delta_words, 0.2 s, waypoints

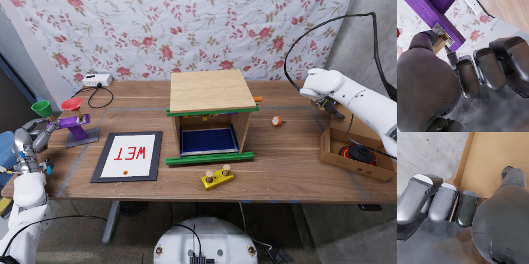R 577 517 574, 94 23 -26, -18 -32 -93, 48, tips -63 -135 230, -61 -194 232, -20 -142 134, -1 -145 130, 17 -145 120. L -553 477 501, 44 17 88, -90 0 45, 14, tips -72 155 213, -73 180 215, -35 150 115, -16 152 116, 7 157 113. Camera 609, -1 74 68, 100 1 0

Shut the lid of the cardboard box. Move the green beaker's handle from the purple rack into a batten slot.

R left 7 up 53 near 23 tipaway 6 tipleft 7 open 2t500500500i500500500 L right 1 down 1 near 2 tipaway 0 close 14
